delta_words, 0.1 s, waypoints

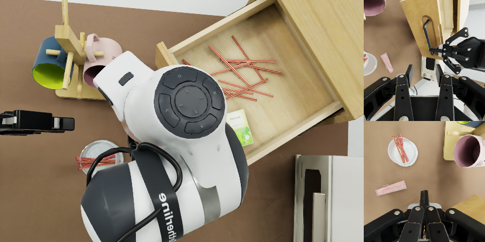R -33 674 63, -22 98 2, 3 -2 100, 0. L -147 637 52, 85 52 1, 52 -85 1, 44. Camera 1010, 9 99 10, 100 -9 0

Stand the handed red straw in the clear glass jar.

R right 24 up 15 away 19 tipaway 1 cw 6 tipleft 1 L left 4 up 3 near 2 tipaway 0 open 1
